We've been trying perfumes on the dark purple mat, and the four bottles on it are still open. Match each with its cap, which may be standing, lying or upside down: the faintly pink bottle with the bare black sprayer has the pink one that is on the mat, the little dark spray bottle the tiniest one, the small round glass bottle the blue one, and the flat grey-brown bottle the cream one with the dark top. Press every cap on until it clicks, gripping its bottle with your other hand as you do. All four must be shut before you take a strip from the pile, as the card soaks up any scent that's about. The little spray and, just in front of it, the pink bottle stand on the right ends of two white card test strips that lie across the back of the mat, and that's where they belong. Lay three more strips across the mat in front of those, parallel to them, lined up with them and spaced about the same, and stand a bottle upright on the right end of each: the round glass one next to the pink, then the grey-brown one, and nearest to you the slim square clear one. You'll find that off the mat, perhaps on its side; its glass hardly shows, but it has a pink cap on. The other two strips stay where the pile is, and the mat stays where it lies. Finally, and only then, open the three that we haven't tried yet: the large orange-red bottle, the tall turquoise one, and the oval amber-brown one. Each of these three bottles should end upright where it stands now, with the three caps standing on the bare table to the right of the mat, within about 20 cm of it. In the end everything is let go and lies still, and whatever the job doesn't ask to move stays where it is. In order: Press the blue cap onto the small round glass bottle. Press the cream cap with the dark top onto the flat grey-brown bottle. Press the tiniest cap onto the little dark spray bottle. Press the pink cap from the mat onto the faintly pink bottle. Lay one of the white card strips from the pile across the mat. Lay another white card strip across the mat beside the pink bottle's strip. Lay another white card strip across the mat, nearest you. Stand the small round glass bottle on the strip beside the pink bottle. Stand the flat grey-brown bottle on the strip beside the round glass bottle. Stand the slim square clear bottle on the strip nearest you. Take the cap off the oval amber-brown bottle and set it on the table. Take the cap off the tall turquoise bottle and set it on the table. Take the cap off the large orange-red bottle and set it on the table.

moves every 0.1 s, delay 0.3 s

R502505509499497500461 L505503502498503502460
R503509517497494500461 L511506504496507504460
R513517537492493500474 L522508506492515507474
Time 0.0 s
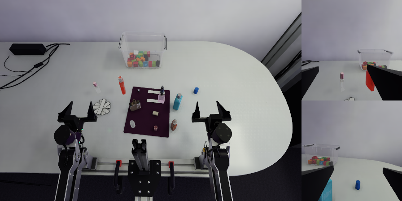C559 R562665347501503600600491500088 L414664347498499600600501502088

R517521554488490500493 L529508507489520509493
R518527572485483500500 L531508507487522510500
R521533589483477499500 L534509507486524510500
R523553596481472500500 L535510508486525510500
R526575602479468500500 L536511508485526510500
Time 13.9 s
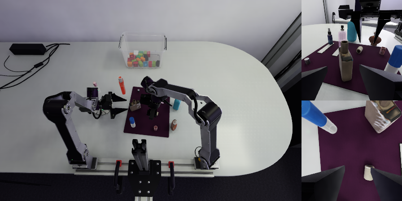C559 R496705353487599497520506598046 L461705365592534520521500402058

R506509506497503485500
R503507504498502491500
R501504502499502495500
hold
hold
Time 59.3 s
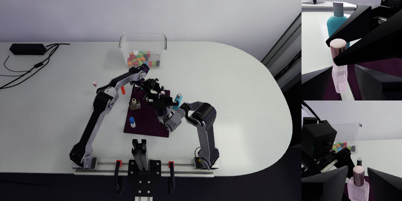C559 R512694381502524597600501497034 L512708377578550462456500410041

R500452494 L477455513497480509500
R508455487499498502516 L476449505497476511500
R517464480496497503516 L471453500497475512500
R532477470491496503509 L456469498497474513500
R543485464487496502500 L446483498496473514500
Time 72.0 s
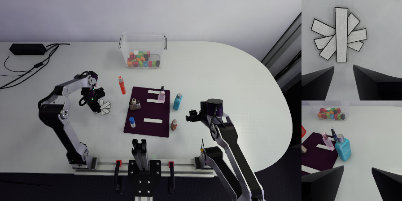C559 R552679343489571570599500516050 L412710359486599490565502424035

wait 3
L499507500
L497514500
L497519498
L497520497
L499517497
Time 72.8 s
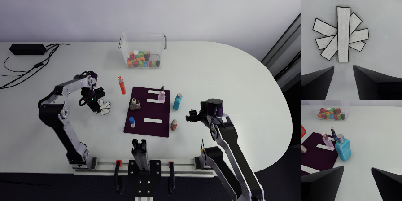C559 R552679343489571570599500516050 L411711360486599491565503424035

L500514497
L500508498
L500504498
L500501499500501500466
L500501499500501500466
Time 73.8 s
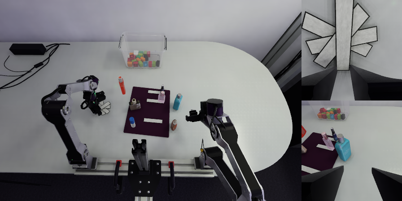C559 R552679343489571570599500516050 L410719360485598490565502424023

L500483501
L500483504
L500489504
L500494503
L500497503
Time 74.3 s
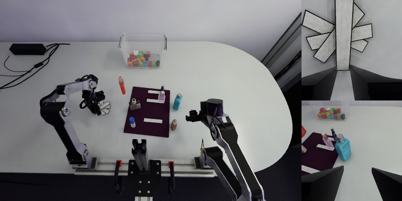C559 R552679343489571570599500516050 L410716358485598489565501424023

L500497503
L500497502
L500498502
hold
hold
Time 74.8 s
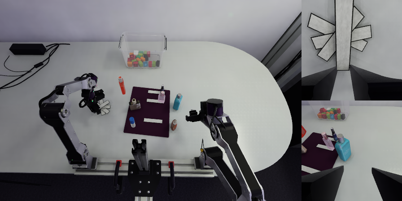C559 R552679343489571570599500516050 L410714359485598490565502424023

hold
hold
L501491500500502500490
L502482500500504500490
L506463502501508500490
L510449503502511500490
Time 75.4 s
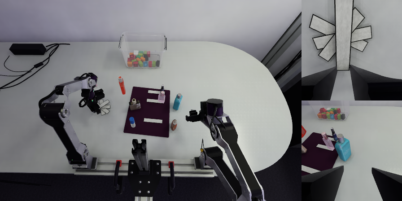C559 R552679343489571570599500516050 L410713359485598490565502424023

L526447506503514500490
L539451508503516500490
L557469507502517500490
L567484507502516499490
L572495505501517499490
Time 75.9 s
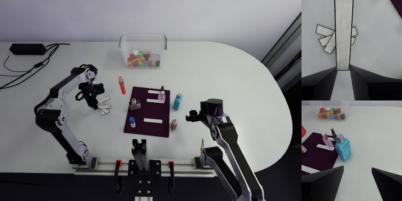C559 R552679343489571570599500516050 L415695359484598491553501415023

L573501504499516500490
L574503503499515500490
L575504503499516500490
L574504502499516500490
L574505502499515501490
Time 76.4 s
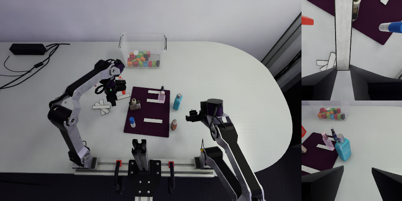C559 R552679343489571570599500516050 L445687362483598498531504405023

L568513502499514501490
L562522502499515500490
L543541500498515501490
L528556499498515501490
L514562497498511502490
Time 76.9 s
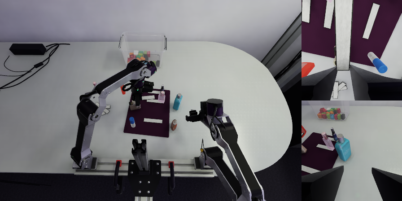C559 R552679343489571570599500516050 L477689364483599503508504400023

L505561495498509503490
L500546495498505502490
L499532494498502502490
L499521496
L500516497
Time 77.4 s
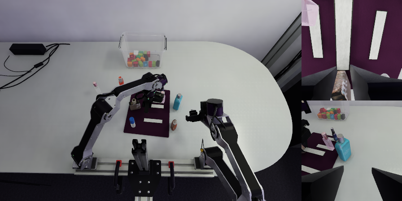C559 R552679343489571570599500516050 L488711365484599505490504401023

L500511497
L500508497
L501504498
L501503498
L501503498
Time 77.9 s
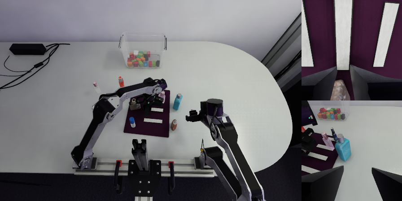C559 R552679343489571570599500516050 L487718364483598504489503401023

L501503498
L501503498
L500502499
hold
hold
hold
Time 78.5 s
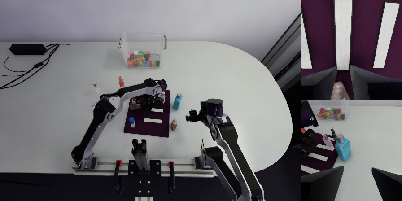C559 R552679343489571570599500516050 L487719364483598504489502401023

L500500500500500500517
L500500500500500500517
L500500500500500500514
hold
hold
hold
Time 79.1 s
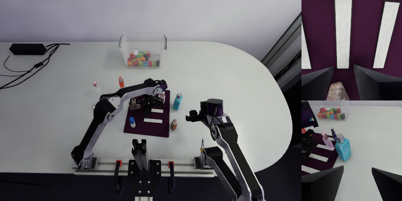C559 R552679343489571570599500516050 L487719364483598504488502401037

hold
L500490500
L500481500
L500460500500500499495
L502442503501500497495
L497433505502498492500
L492433506503496487500
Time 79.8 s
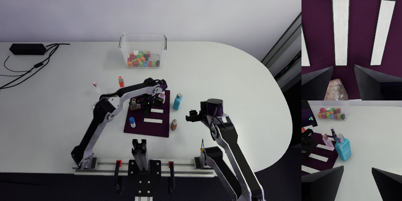C559 R552679343489571570599500516050 L486716363481598502488500401038

L473450508502495487500
L459465509502495487500
L441483508501494488500
L431492508500493488500
L426502508500492488500
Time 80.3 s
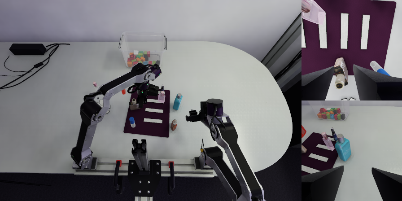C559 R552679343489571570599500516050 L482692364495600503490503401034

L427509509500492487500
L432524507499491487500
L437535506499491487500
L448541503499492489500
L456542501498492491500
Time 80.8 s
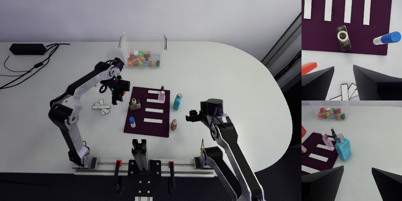C559 R552679343489571570599500516050 L453693368517599503495503400034

L471532499497494494500
L481522498497496496500
L491510500499498498500
L496503501
hold
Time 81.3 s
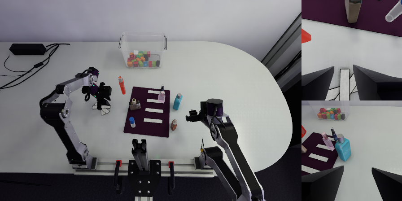C559 R552679343489571570599500516050 L434709370532595503504502400034

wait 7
L500507499
L501514499
L501519497499501500500
L501520496
L501517496
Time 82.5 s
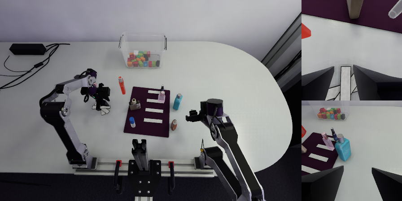C559 R552679343489571570599500516050 L433712371533594505505503400034

L501514497
L501508497
L501504498
L501501499500501500467
L501500499500501500467
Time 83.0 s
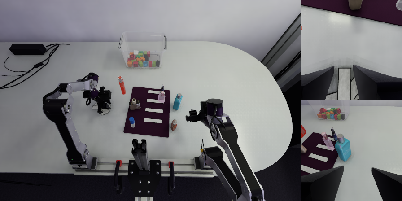C559 R552679343489571570599500516050 L433719370533594504505502400034

L501500499500501500479
L500500499500501500479
L500500499500500500479
L500493499
L500485499
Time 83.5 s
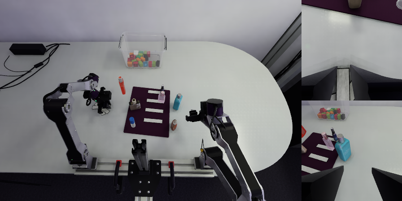C559 R552679343489571570599500516050 L433720370533594504505502400023

L500482501
L500482504
L500488504
L500494503
L500497502
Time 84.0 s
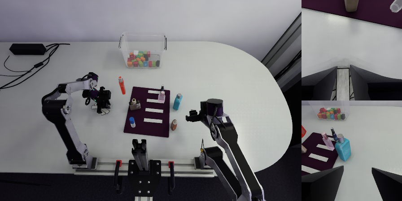C559 R552679343489571570599500516050 L433716369533594502505501400023

L500497502
L500497502
L500498502
L500498502
hold
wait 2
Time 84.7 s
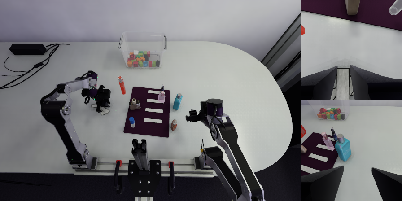C559 R552679343489571570599500516050 L433714370533594503505502400023

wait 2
L506492497
L511484494500501500490
L523468489
L531456485501503500490
L539446482502505500490
